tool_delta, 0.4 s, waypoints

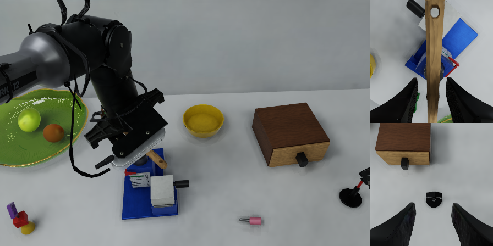R 310 420 282, -8 82 57, 99 0 14, 47. L -101 422 360, 5 99 9, -74 10 -66, 35. Camera 540, -2 72 69, 100 3 0

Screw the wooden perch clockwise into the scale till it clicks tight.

R500500500500500500502 L499495451520492491507
